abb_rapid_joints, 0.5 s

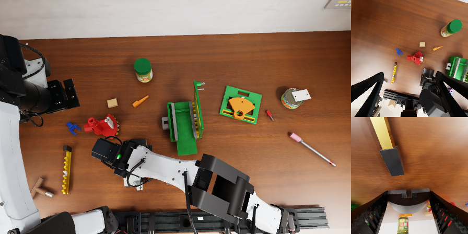R joints 67 131 99 -47 14 -116, 224 175 16, 29 7 -95, -4 100 7, 78. L joints 14 89 101 -84 -1 -2, 308 335 280, 32 10 -94, 29 -96 0, 97. Camera 67 31 785, 36 0 -93, -2 -100 -1
T_ROB_R: MoveAbsJ [67.5,130.9,98.7,-46.9,14.1,-116.3], vmax, fine, tool0;
T_ROB_R: g_MoveTo 78.0;
T_ROB_L: MoveAbsJ [14.5,88.6,101.1,-83.6,-0.7,-1.5], vmax, fine, tool0;
T_ROB_L: g_MoveTo 97.2;

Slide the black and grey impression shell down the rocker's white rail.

T_ROB_R: MoveAbsJ [63.3,128.0,108.1,-55.4,4.1,-111.6], vmax, fine, tool0;
T_ROB_R: g_MoveTo 37.3;
T_ROB_L: MoveAbsJ [14.2,83.0,108.7,-83.4,-1.1,-1.6], vmax, fine, tool0;
